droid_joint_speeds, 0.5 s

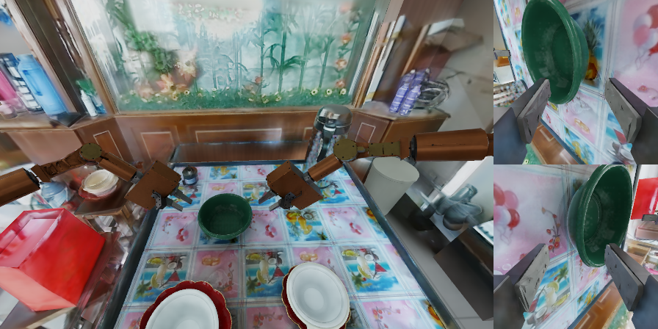R joints 50 60 -24 -77 -47 -33 40, 816 -68 105, 0 70 -71, 0 71 70, 40. L joints -22 45 -25 -72 72 -64 -32, 816 200 105, -1 -70 -71, -1 71 -70, 40. Base. Camera 399 1 597, 78 0 -62, 0 -100 0

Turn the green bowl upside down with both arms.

[-0.01, 0.01, 0.00, 0.00, 0.00, 0.01, 0.00, 0.52, 0.00, 0.00, 0.00, 0.00, 0.00, 0.00, 0.00, 0.53, 0.007, 0.001, 0.000]
